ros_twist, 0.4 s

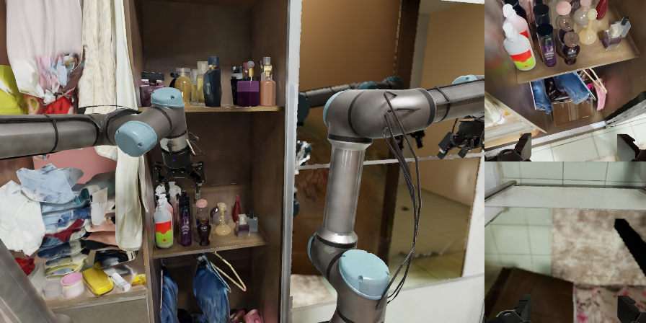R 265 -899 417, 48 0 -88, -2 100 -1, 88. L 310 39 346, 40 -10 -91, -24 -97 0, 88. Camera -554 53 634, 95 -22 -22, -23 -97 0

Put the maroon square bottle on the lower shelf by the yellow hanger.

right_twist: {linear: {x: 0.000, y: 0.000, z: 0.000}, angular: {x: 0.00, y: 0.00, z: 0.00}}
right_gripper: {position: 0.088}
left_twist: {linear: {x: 0.251, y: -0.181, z: -0.062}, angular: {x: 0.01, y: -0.38, z: 0.10}}
left_gripper: {position: 0.088}
